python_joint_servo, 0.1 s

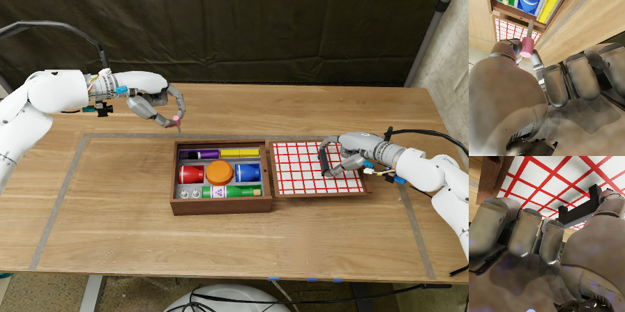R joints -42 -53 -16 -76 -22 29 28, 585 -283 97, 0 37 -93, -100 -1 -1, 66, tips -72 -126 229, -71 -209 229, -31 -147 129, -10 -149 125, 9 -156 118. L joints 13 48 35 -79 -1 -29 -44, 579 120 284, -21 -45 -87, 89 -46 2, 14, tips -48 153 215, -47 177 217, -20 149 122, 1 151 118, 20 157 110. Camera 26 -13 889, 59 0 -80, -1 -100 0
right.servo_j([-0.738, -0.932, -0.277, -1.318, -0.378, 0.506, 0.487])
right.gripper.move(0.066)
right.move_thumb(-0.072, -0.126, 0.229)
right.move_index(-0.071, -0.209, 0.229)
right.move_middle(-0.031, -0.147, 0.129)
right.move_ring(-0.010, -0.149, 0.125)
right.move_little(0.009, -0.156, 0.118)
left.servo_j([0.232, 0.844, 0.615, -1.383, -0.017, -0.510, -0.773])
left.gripper.move(0.014)
left.move_thumb(-0.048, 0.153, 0.215)
left.move_index(-0.047, 0.177, 0.217)
left.move_middle(-0.020, 0.149, 0.122)
left.move_ring(0.001, 0.151, 0.118)
left.move_little(0.020, 0.157, 0.110)

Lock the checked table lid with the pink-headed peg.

right.gripper.move(0.023)
right.move_index(-0.070, -0.209, 0.229)
right.move_middle(-0.031, -0.147, 0.130)
right.move_little(0.009, -0.156, 0.117)
left.servo_j([0.227, 0.846, 0.613, -1.376, -0.020, -0.513, -0.779])
left.gripper.move(0.000)
left.move_middle(-0.020, 0.150, 0.122)
